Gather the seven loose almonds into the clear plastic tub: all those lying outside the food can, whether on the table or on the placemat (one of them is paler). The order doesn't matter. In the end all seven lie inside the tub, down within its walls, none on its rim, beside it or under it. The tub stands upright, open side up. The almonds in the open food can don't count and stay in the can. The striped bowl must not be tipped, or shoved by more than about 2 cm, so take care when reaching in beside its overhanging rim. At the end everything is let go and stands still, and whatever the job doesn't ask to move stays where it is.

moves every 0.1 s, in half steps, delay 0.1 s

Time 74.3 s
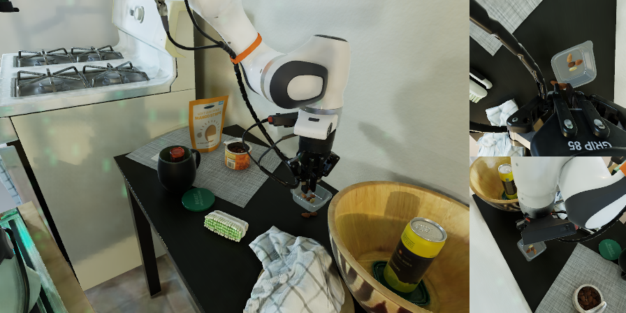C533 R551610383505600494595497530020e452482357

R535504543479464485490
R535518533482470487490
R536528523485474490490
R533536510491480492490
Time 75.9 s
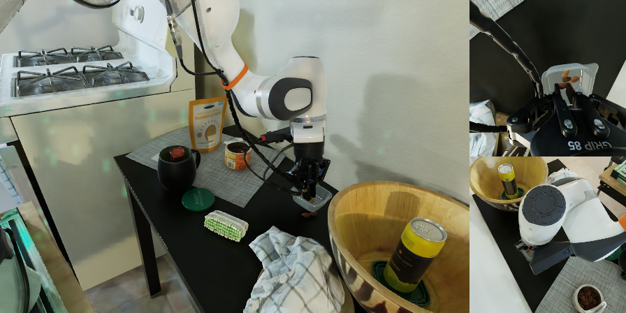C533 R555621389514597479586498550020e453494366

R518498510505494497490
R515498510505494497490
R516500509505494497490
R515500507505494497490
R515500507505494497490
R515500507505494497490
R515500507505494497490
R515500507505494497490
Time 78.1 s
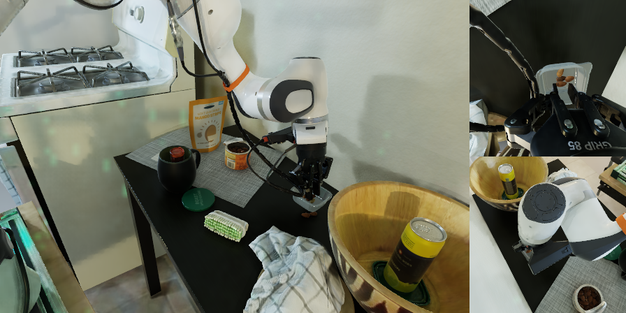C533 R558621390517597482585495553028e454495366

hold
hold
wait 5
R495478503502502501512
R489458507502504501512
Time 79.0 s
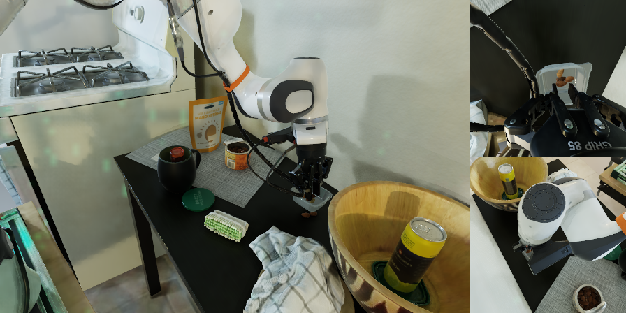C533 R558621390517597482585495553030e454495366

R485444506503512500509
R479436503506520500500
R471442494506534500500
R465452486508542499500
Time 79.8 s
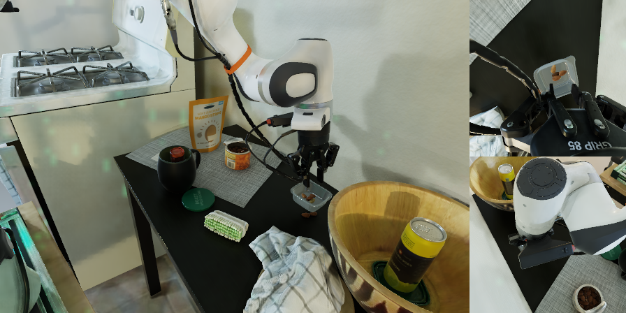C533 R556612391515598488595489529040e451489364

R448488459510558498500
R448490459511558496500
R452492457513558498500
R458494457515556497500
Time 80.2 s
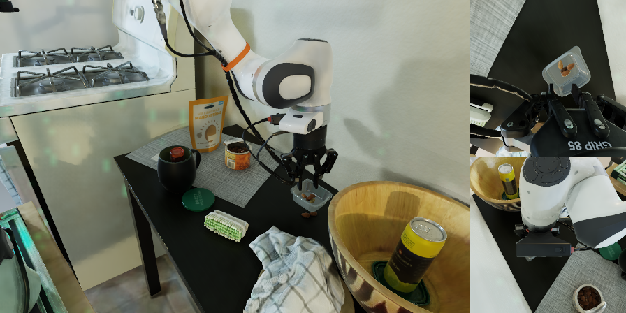C533 R551613387512599489599488503040e448486363

R468496454517556499500
R478498452517556501500
R488502453519554503500
R496504455519550506500
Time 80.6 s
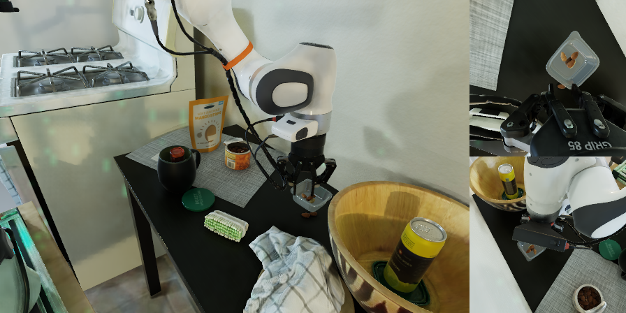C533 R548614382508600495597491476040e448483361

R501508462519544506500
R502512470516538506500
R500522479513532506500
R499530486510528506500
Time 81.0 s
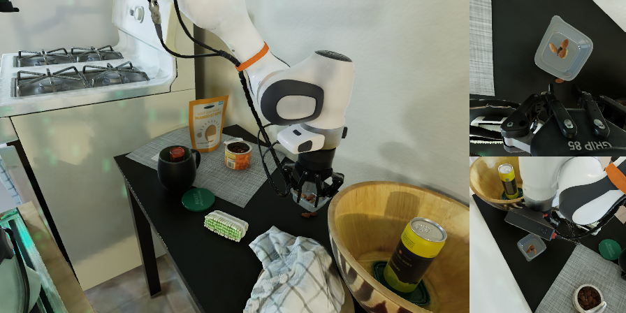C533 R550616376505600503591496458040e452483358

R497526495507520504500
R498530499503514503500
R502530501500510500500
R504528501498508499500
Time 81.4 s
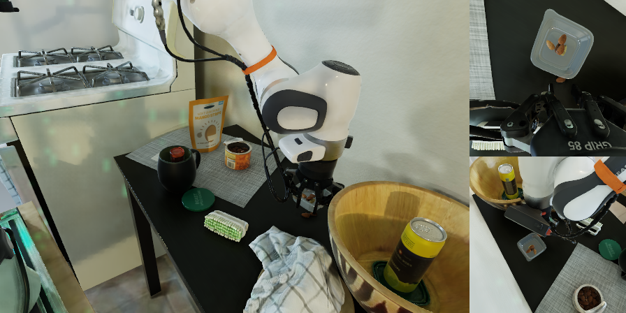C533 R549620375503600507587501451040e454484356

R507526501498508499500
R508526499498506499500
R510522498498506496500
R510522498498506496500
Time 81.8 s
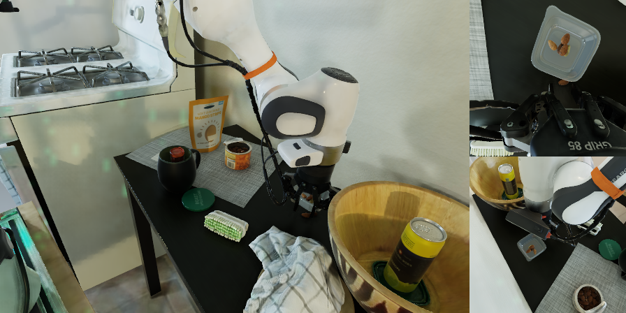C533 R549623376502600507587502451040e455486357

R510522498498506496500
R508520499498506496500
R510518498498506496500
R510514498
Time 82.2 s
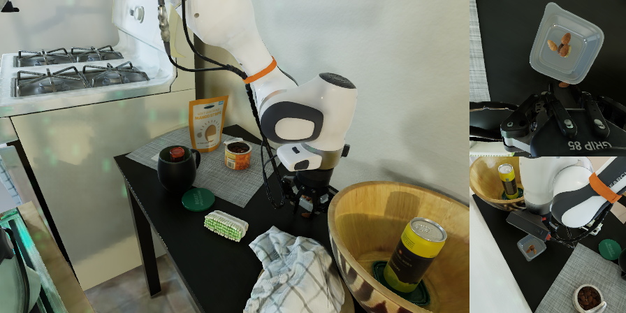C533 R549625376502600507587501450040e456488358

R508510496
R508506496
R508504496
R508504496
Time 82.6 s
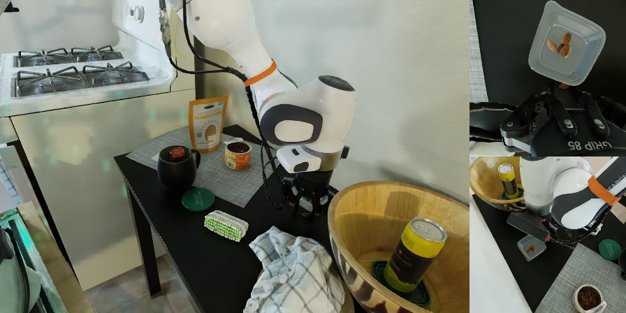C533 R549626376502600507587501450040e456489358

R508504496
R505504497
R504504498
hold
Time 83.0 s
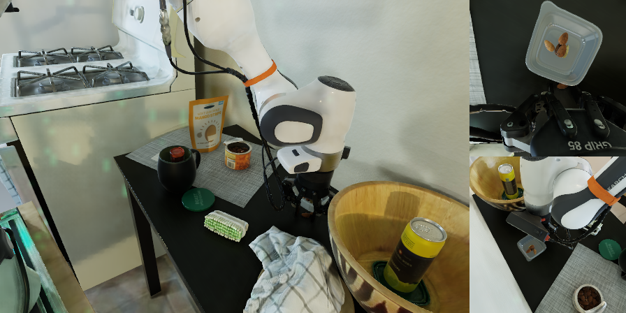C533 R550626376504600506586500449040e457489358

hold
hold
hold
hold
hold
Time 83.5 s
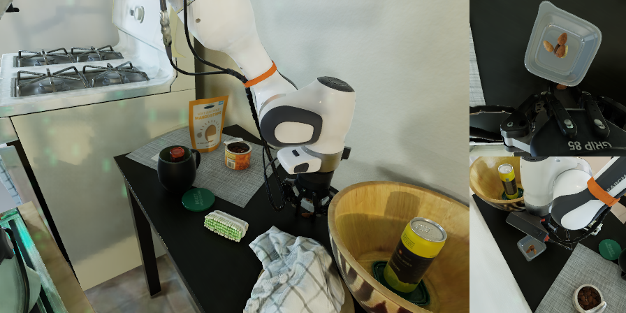C533 R550627376504600506586500448040e457489358

R498500499499500502461
R498500499499500502461
R498500499499498502463
R498500499499498502474
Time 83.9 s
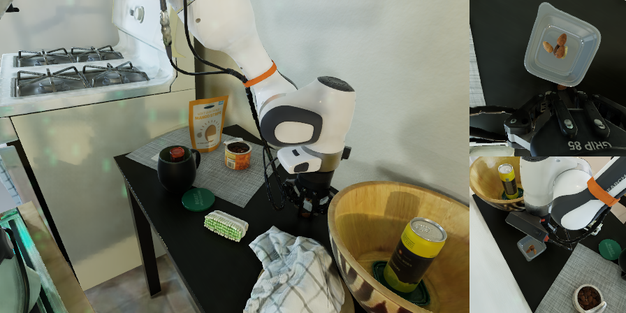C533 R550627376504600506585500448023e457489358

R497502497499498502481
R497502497499498502481
R497502497499498502481
R497502497
R497502497
R497502497
R497502497
R497502497
R497502497
R497502497
R497502497
R497502497
R497502497
R497502497
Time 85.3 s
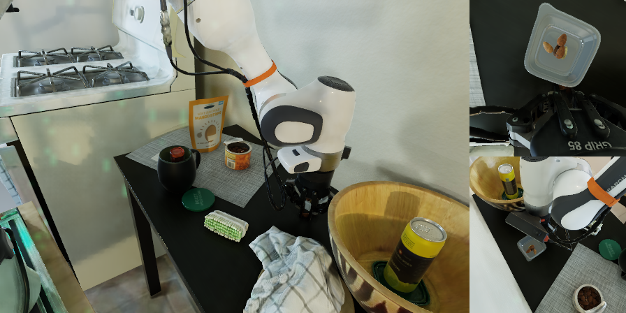C533 R550627376504600506585500448019e457489358

R497502497
R497502497
R497502497
R497502497
R497502497
R497502497
R495482496
R493464496
R481454494496492499490
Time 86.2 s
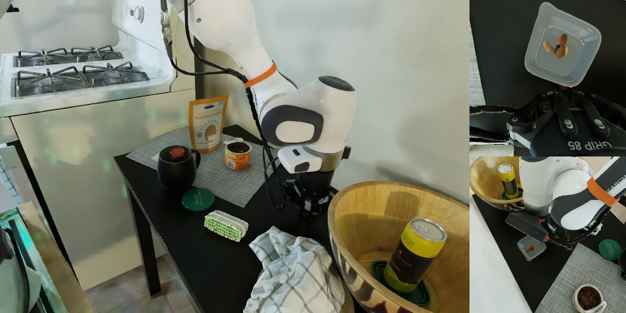C533 R550627376503600506586500449019e457489358

R471442494494486495490
R456440499489476491490
R442444503486466488490
R441450511483458489490
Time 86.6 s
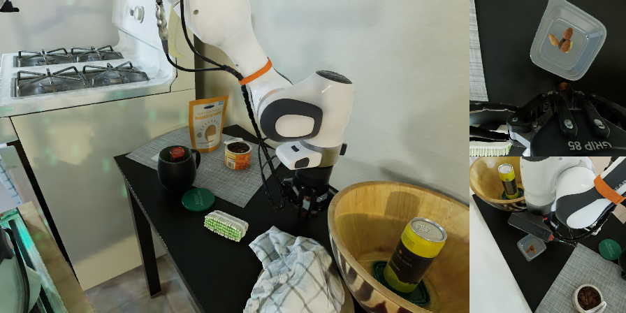C533 R547624374503600501590498456019e454487359

R446454514483454486490
R466452521483450486490
R484448525485448487490
R507442535488446490490
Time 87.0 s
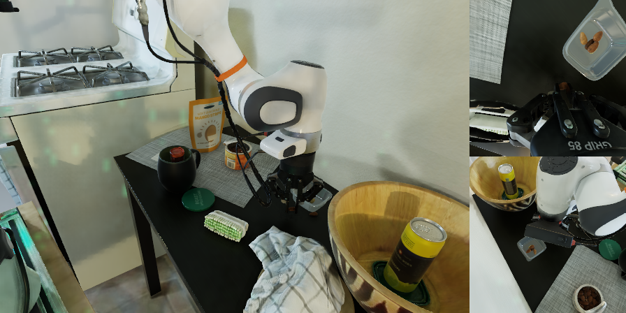C533 R540621376506599491598493480019e448483361

R523438541491446489490
R537438549491446492490
R546438554491446495490
R549444560491446498490
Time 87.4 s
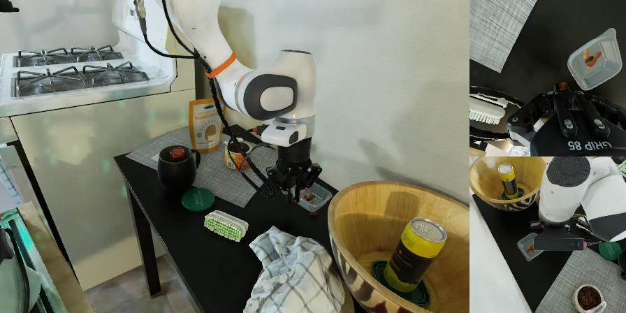C533 R542616381511598486599490508019e445482363

R551450564490446499490
R550466561490450499490
R550480558492454501490
R546502547494464500490
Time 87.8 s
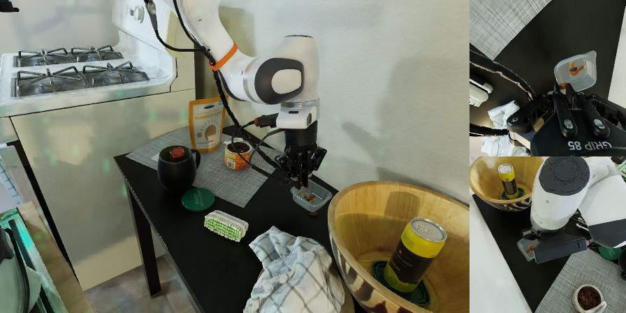C533 R548611387514597483594492534019e446484363

R546516539494470500490
R539528525497480500490
R531530519500488497490
R524526515503494497490
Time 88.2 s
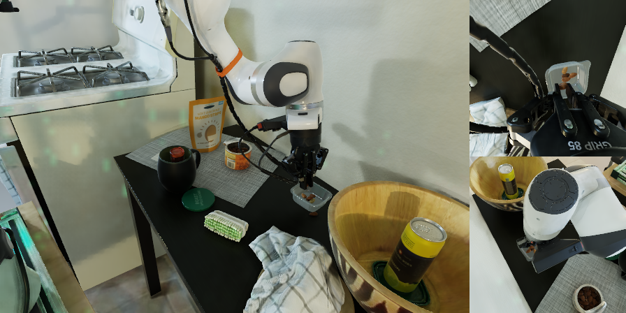C533 R552615390515597481588496547019e449489365

R521518518504496495490
R520508522507496495490
R519502524507496495490
R519500524508498494490
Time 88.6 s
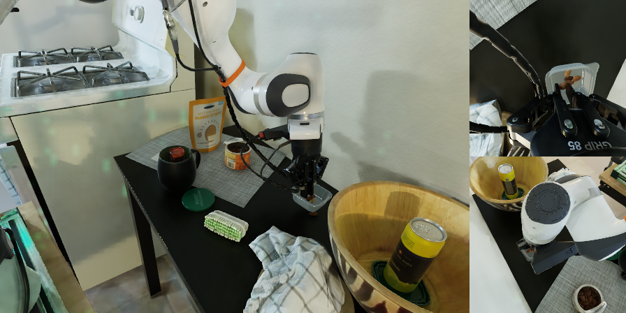C533 R553620389514597479588498548019e451493366

R519502524508498494490
R519504524508498494490
R518502525508498494490
R518496525509498492490
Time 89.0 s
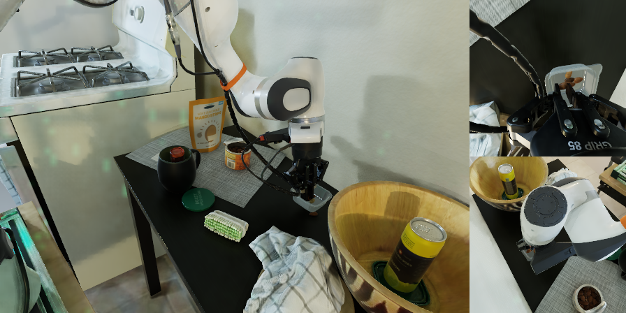C533 R554622388514597478588498548019e452494366

R515494526508498494490
R514494527508498494490
R514494527508498494490
R514492527510498495490
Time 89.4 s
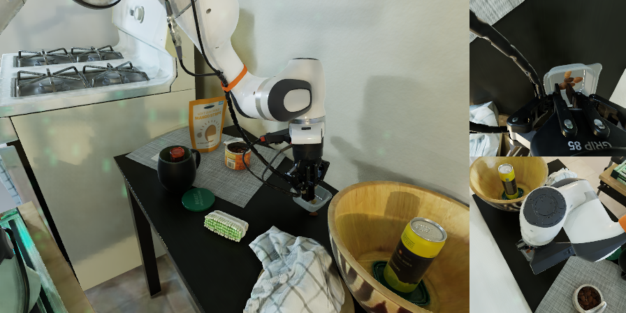C533 R554622388514597478588498548019e453495366

R512492526510498495490
R512492526510498495490
R511492527508498494490
R511492527508498494490
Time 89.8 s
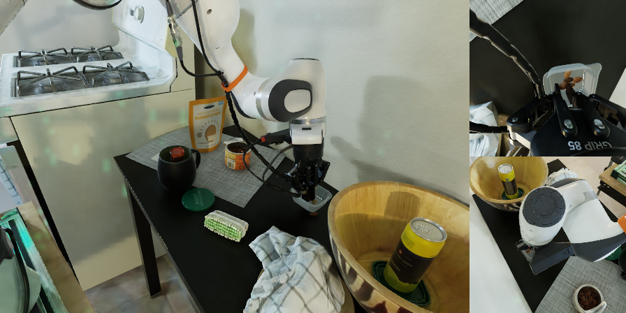C533 R555622388514597479588498548019e453495366

R511492527508498494490
R511490527508498494490
R511490527508498494490
R511490527508498494490
R511490527508498494514
R511490527508498494509
R509492523508498494509
R506492515505500497500
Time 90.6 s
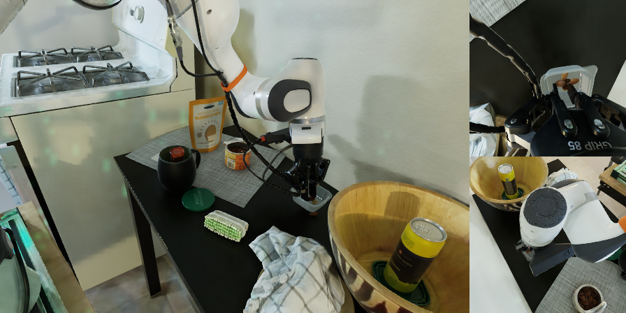C533 R555622390515597480587496549027e453495366

R502494507
R500494506
R500496503
R500496503
R500496503
R500496503
R500496503
R496476507503502500520
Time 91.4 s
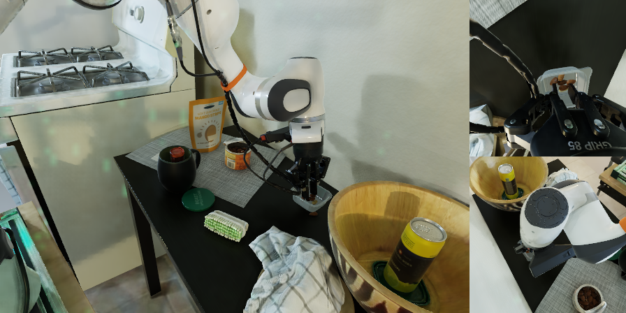C533 R556622391517597481587495549028e453495366

R492456509503502500520
R495438506506506502517
R496424502507512504507
R501430490512520508500
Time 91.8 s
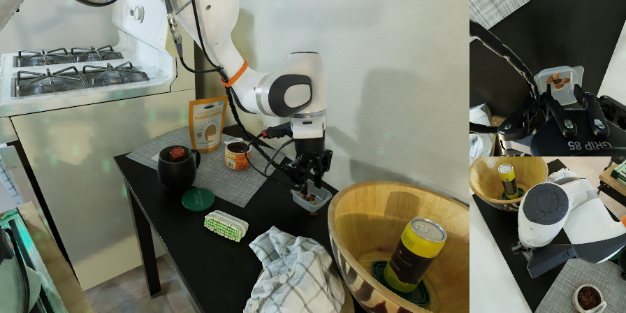C533 R557618393518597483587492549048e453493365

R507440477515528513500
R505458463518536516500
R502472454523540517500
R488484446525544516500
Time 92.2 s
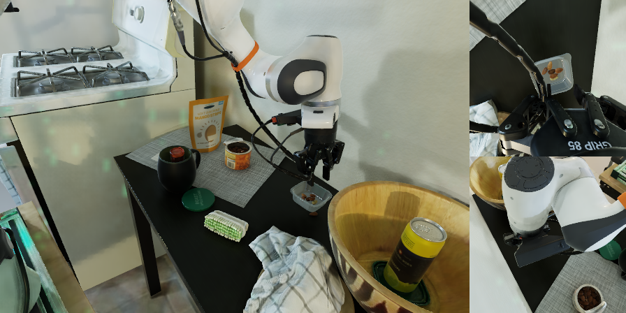C533 R560610391513599490592492537048e454489361

R474492441527546518500
R461494438527544518500
R449496436527542518500
R447498445524536515500
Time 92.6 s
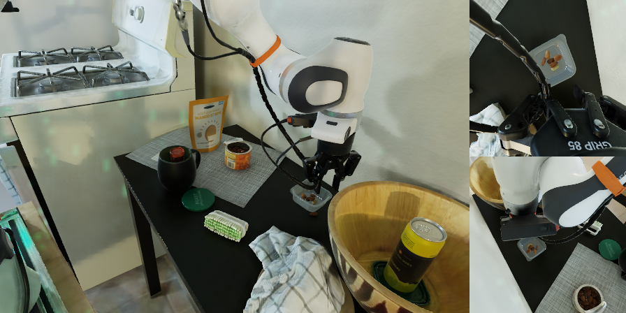C533 R562611382506600501598494516048e458487355

R449502452521530512500
R456518468515522510500
R463536482512514508500
R471548497507508504500
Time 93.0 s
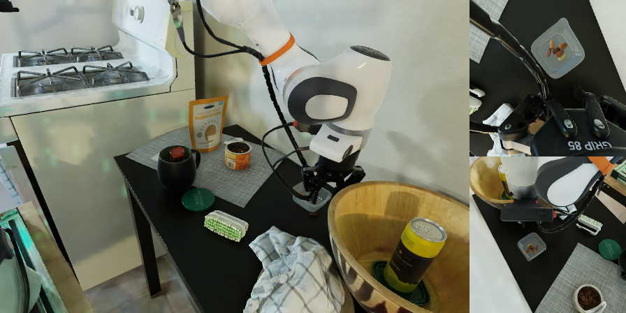C533 R558613374501600510600499500048e459484350

R478552505
R486542504
R492540506
R496534505
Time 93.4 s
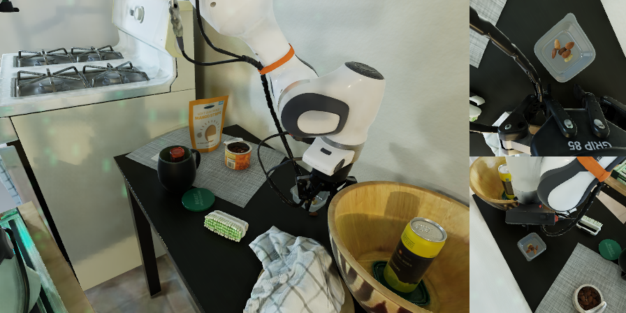C533 R555619375500599512600500498048e461486350

R499526504
R502524504
R506522505
R506520505
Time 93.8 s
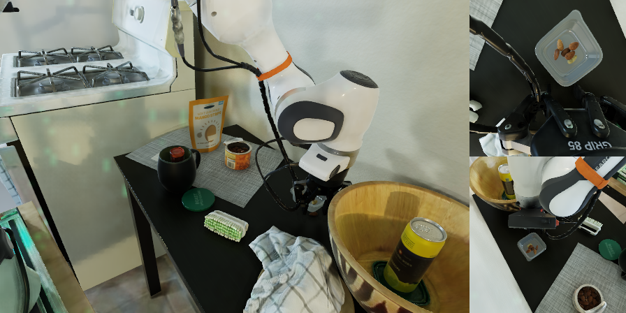C533 R555623375500599512600500498048e462488351

R506520505
R506522505
R505520504
R505520504
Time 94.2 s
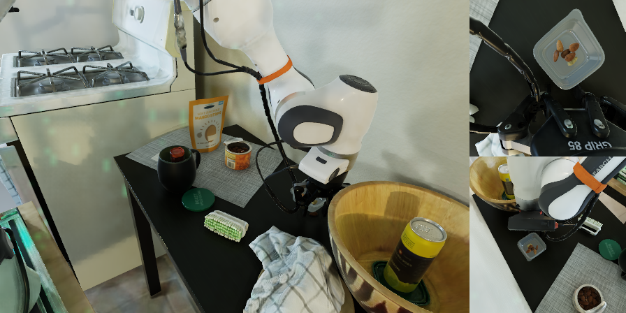C533 R555625376500599512600500498048e462489351

R503514503
R504510501
R504506501
R503506500
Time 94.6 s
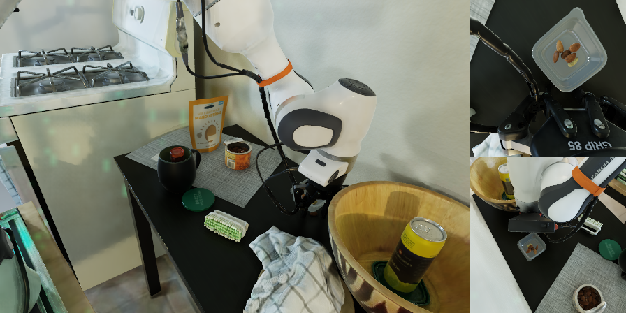C533 R555626376500599512600500498048e463490352

R502506501
R500506500
R500506500
R500506500
R500506500
R500506500
R500504500
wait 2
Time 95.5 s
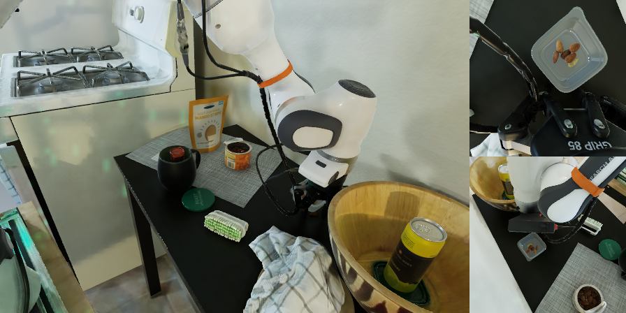C533 R556627376500599512600500498048e463491352

hold
hold
R502500501500500500460
R502500501500500500460
R500500500500500500460
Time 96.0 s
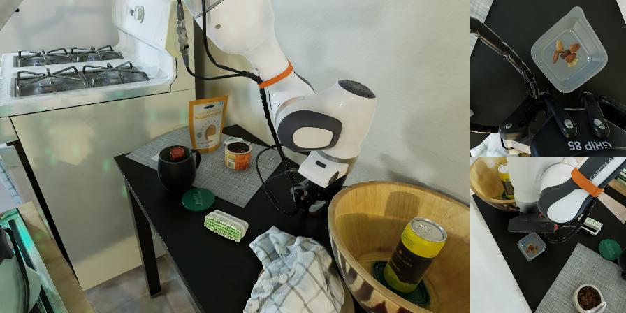C533 R556627376500599512600500498045e463491352

R500500500500500500466
R497496497500500500476
R497498497500500500481
R497498497500500500481
